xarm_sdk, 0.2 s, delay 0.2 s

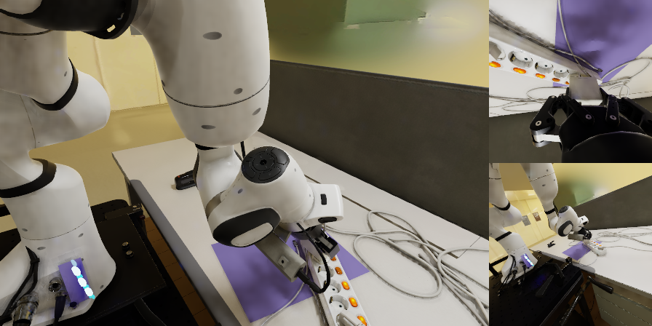R 482 -191 92, 59 17 -79, -5 98 17, 71. Camera 44 -537 542, 51 75 -42, 83 -56 0
arm.set_servo_cartesian([482.1, -190.6, 92.4, 168.0, 36.1, 176.0])
arm.set_gripper_position(686)

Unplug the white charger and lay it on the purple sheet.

arm.set_servo_cartesian([481.9, -186.8, 107.0, 169.3, 35.3, 176.8])
arm.set_gripper_position(293)
